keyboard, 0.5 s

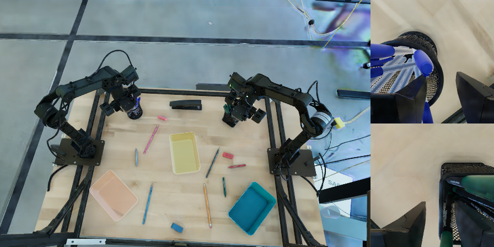R 279 932 484, 2 100 -2, -76 3 65, 26. L -286 931 518, -3 100 -2, -75 -3 -67, 28. Camera 1039, 1 91 42, 100 -1 0

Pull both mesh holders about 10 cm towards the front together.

R> f9 L> f8
